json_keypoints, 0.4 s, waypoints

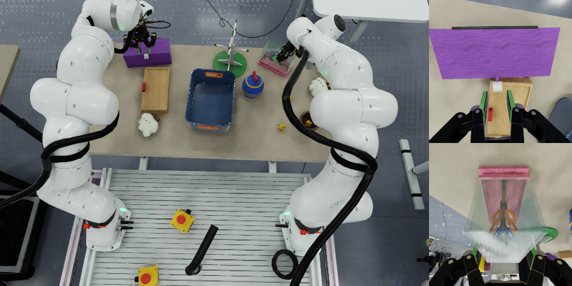R 724 -315 87, 26 43 -87, -85 53 1, 69. L 679 298 132, 0 0 -100, 13 -99 0, 36. Camera -184 -23 1149, 39 0 -92, 3 -100 2
{"right": {"points": [692.9, -366.8, 190.6, 762.0, -339.2, 86.4, 686.3, -291.8, 87.0]}, "left": {"points": [678.9, 298.5, 252.1, 682.5, 270.5, 132.2, 675.1, 325.6, 132.0]}}

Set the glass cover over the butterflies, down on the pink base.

{"right": {"points": [693.1, -366.6, 180.5, 745.8, -328.6, 76.7, 704.0, -302.3, 76.8]}, "left": {"points": [679.0, 298.4, 252.1, 682.6, 270.6, 132.2, 675.1, 325.4, 132.1]}}
